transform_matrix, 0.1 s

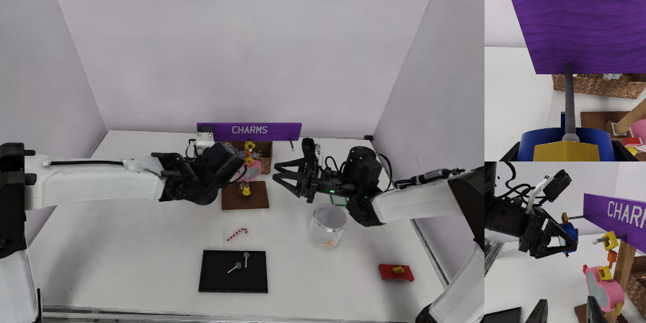R 319 -103 224, 23 97 -1, 97 -23 -1, 30. L 360 80 210, 89 10 -45, 9 -100 -4, 68. Camera -163 -11 691, 75 0 -67, 2 -100 2
right matrix: 0.015 0.974 0.228 0.319 0.002 -0.228 0.974 -0.103 1.000 -0.014 -0.005 0.224; gripper: 0.030
left matrix: 0.448 0.088 0.890 0.360 0.005 -0.995 0.096 0.080 0.894 -0.039 -0.446 0.210; gripper: 0.068

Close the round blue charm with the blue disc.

right matrix: 0.014 0.974 0.228 0.319 0.001 -0.228 0.974 -0.103 1.000 -0.014 -0.004 0.225; gripper: 0.029
left matrix: 0.448 0.088 0.890 0.366 0.011 -0.996 0.092 0.077 0.894 -0.031 -0.447 0.211; gripper: 0.055
